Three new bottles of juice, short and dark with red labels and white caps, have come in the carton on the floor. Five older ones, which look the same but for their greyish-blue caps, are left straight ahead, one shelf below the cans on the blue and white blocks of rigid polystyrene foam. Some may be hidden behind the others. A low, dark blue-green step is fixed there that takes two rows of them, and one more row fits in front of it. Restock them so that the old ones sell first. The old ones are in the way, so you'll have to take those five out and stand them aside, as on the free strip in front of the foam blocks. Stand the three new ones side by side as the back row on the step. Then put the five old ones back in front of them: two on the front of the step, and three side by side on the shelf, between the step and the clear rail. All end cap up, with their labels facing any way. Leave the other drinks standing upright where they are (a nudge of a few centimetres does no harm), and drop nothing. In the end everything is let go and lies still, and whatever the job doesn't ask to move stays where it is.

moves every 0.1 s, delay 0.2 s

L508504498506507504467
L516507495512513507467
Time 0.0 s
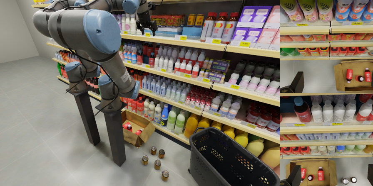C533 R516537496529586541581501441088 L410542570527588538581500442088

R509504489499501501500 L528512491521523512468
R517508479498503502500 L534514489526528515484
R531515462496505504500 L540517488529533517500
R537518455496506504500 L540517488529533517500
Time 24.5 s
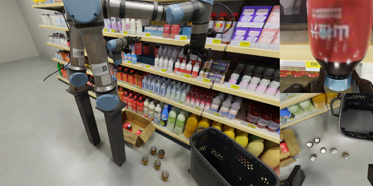C533 R578566421515598509556500417088 L500544552567494574426500567033

L530434476501504500490
L530434477500504500490
L532435479500503500490
L533436482500503499490
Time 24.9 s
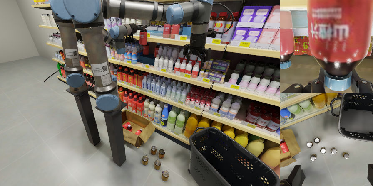C533 R578566421515598509556500417088 L511521543571494570429500571033

L538451498
L542463512
L543482528500499500490
L539491534500498500490
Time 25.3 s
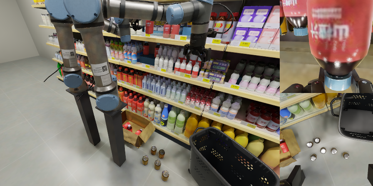C533 R578566421515598509556500417088 L524500539573493568432500573033

L537499538500497500490
L537499537
L528505529500498500490
L520512522
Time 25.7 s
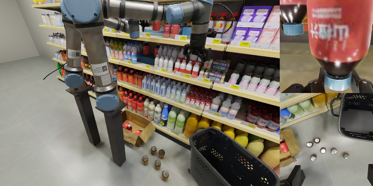C533 R578566421515598509556500417088 L539497551571493570430500572033

L509522510
L503527505
L499529500
L500527500
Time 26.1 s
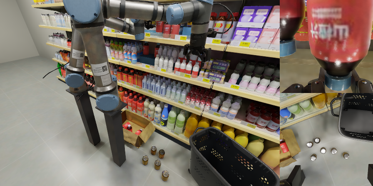C533 R578566421515598509556500417088 L546502558570493571429500571033

L500515500
L500506500
hold
hold
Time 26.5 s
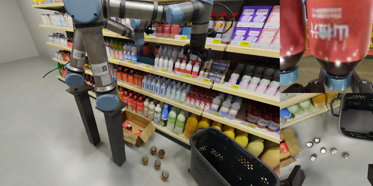C533 R578566421515598509556500417088 L546510558571494571429500571033

L499500500500500499521
L499500500500500499521
L489500489500500500521
L479501478500501501514
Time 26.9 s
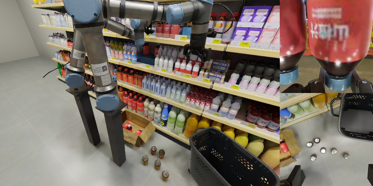C533 R578566421515598509556500417088 L546510558570493571429500571037

L464500463500502500500
L458498458500503499500
L454506458
L453513462500502500500
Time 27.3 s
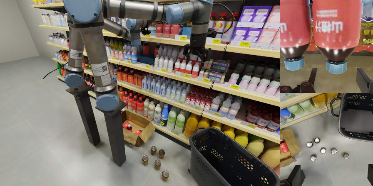C533 R578566421515598509556500417088 L537511549572493570430500572054

L458533479
L463547493500500500500
L471562510500498500500
L473567515500497500500
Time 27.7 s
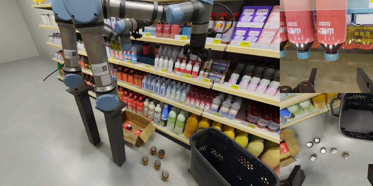C533 R578566421515598509556500417088 L521518538573493568432500573054

L475569519500497500500
L475570518500497500500
L480567520
L484565522500497500500
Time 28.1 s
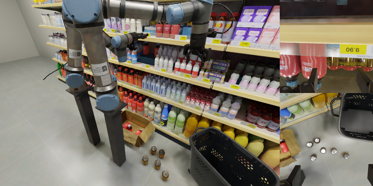C533 R578566421515598509556500417088 L511542543571493570429500571054

L502549531500499500500
L518536537500501500500
L540516545500504500500
L550507547500505500500
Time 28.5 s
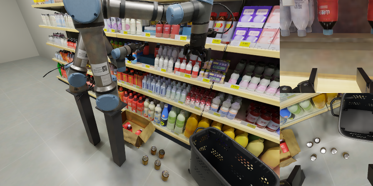C533 R578566421515598509556500417088 L508563552569493572428500569054

L555500548500505500500
L552501546500505500500
L540501535500503500500
L529501526
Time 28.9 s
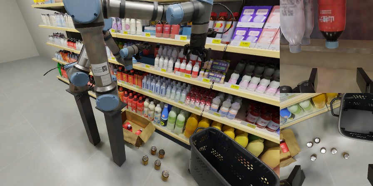C533 R578566421515598509556500417088 L526566569573493568432500574054

L513501512
L505501506
hold
hold
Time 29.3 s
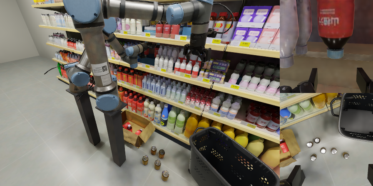C533 R578566421515598509556500417088 L535566578575493566434500575054

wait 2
L510501509
L521501519
L530500528
L531500529
L528500526
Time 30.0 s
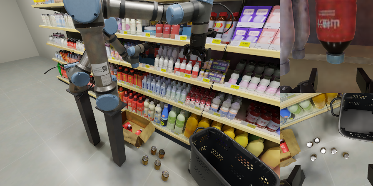C533 R578566421515598509556500417088 L540566582575493566434500575054

L525501522
L514501512
L506500506
hold
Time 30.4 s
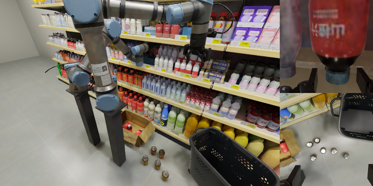C533 R578566421515598509556500417088 L549566591575493566434500575054

hold
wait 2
L500499500500500500460
L500499500500500500460
L500499500500500500460
